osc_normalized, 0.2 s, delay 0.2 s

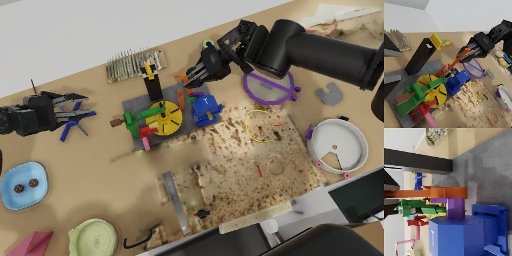R 538 -106 165, 5 81 -59, -100 7 1, 11. L 541 182 230, 13 -84 -52, -78 24 -58, 25. Camera 167 39 822, 33 -14 -93, -38 -92 0

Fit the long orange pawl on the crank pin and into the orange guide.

[0.002, 0.054, -0.026, -0.104, 0.004, 0.001, 0.86, 0.000, 0.000, 0.000, 0.000, 0.000, 0.000, 0.53]
